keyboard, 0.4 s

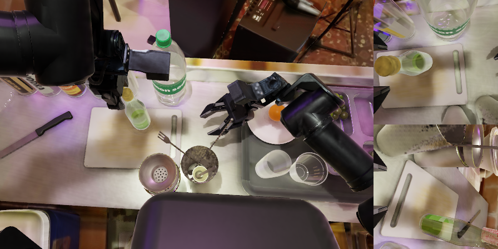R 63 714 221, -77 57 -29, -35 0 94, 48. L -158 579 253, -1 100 -1, -7 -1 -100, 50. Camera 810, 0 96 29, 100 0 0

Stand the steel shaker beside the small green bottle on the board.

L> a38 r5 s28 k3 e2 l13 z54
